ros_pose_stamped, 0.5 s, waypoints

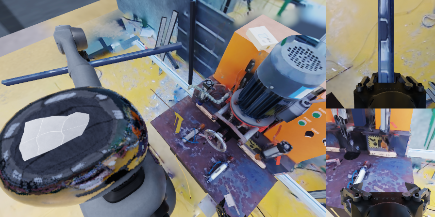R 305 -326 168, 79 24 -57, 28 -96 -2, 102. L 57 915 129, 12 11 -99, 40 90 15, 35. Camera 52 -110 1016, 26 40 -88, 84 -54 0
right_pose: {position: {x: 0.3049, y: -0.3264, z: 0.1684}, orientation: {x: -0.877, y: -0.123, z: -0.459, w: 0.074}}
right_gripper: {position: 0.1018}
left_pose: {position: {x: 0.0570, y: 0.9148, z: 0.1285}, orientation: {x: 0.210, y: 0.974, z: 0.065, w: 0.049}}
left_gripper: {position: 0.0349}

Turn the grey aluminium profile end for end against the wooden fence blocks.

left_pose: {position: {x: 0.1436, y: 0.9002, z: 0.1227}, orientation: {x: 0.484, y: 0.873, z: 0.057, w: -0.017}}
left_gripper: {position: 0.0000}
